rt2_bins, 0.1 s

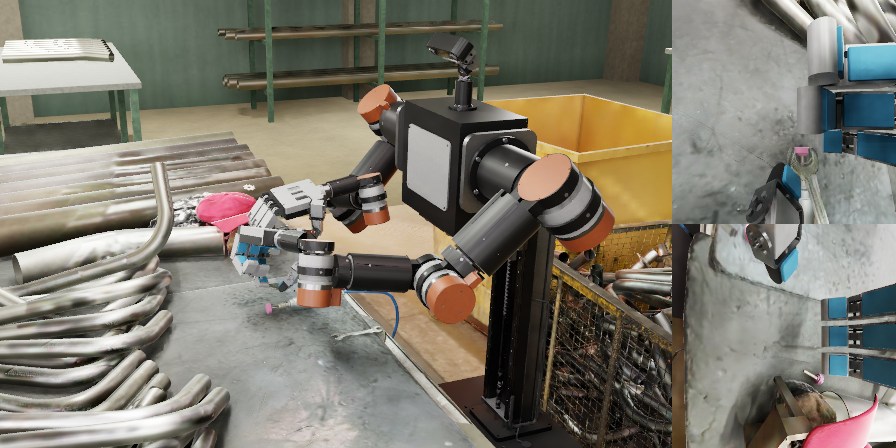R 425 -112 77, -1 -16 -99, -90 43 -7, 43, tips -100 -61 139, -103 -117 138, -77 -134 135, -51 -151 132. L 532 107 81, 21 18 -96, 65 -76 0, 0, tips -102 67 135, -94 108 131, -46 82 76, -23 99 66. Camera 944 1679 823, -32 -88 -34, -94 34 0

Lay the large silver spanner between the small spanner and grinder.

0 128 128 128 128 128 128 173 128 128 128 128 128 128 128 128 128 128 128 128 128 130 129 127 128 125 255 128 128 128 128 128 128 128 128 128 128 128 128
